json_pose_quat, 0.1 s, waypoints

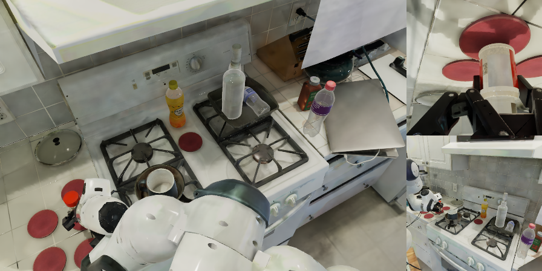R 472 569 60, 49 49 -72, -68 73 3, 45. Camera -4 260 959, 60 -11 -79, -18 -98 0
{"arm": {"position": [0.472, 0.569, 0.060], "rotation": [0.341, -0.334, 0.866, 0.151], "gripper": 0.045}}

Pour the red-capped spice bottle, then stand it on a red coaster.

{"arm": {"position": [0.472, 0.568, 0.067], "rotation": [0.379, -0.329, 0.849, 0.166], "gripper": 0.005}}
